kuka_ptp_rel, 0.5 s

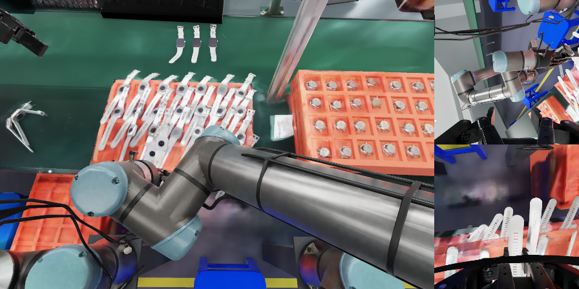R joints 147 -81 118 -140 -106 64, 244 174 108, 35 3 -94, 14 99 8, 21. L joints 97 -81 71 -18 -137 91, 342 288 466, -50 -80 -33, 48 6 -88, 59. Camera 75 -5 710, 39 1 -92, 1 -100 -1

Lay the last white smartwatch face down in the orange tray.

R: PTP_REL {A1 0.12, A2 -0.18, A3 -0.09, A4 1.59, A5 -0.35, A6 0.10}
R: GRIP(0.0)
L: GRIP(58.3)
